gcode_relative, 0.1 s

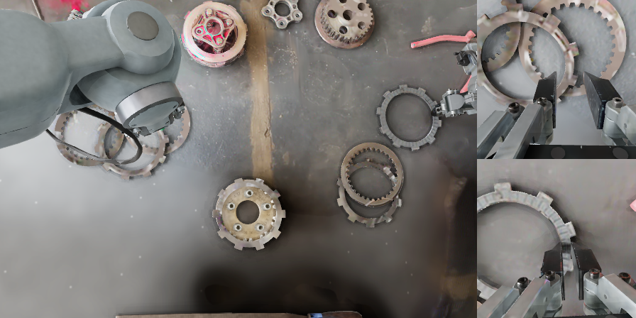R 553 -316 12, 6 0 -100, 36 -93 2, 9. L 399 148 39, 0 0 -100, 65 -76 -1, 25. Camera 280 52 699, 15 -6 -99, 23 -97 10

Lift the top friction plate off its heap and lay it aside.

T1 G91 G1 X-0.1 Y1.3 Z0.2 A0.2 B-0.1 C0.1 S24.7
T2 G91 G1 X0.0 Y0.0 Z0.0 A0.0 B0.0 C0.0 S25.0
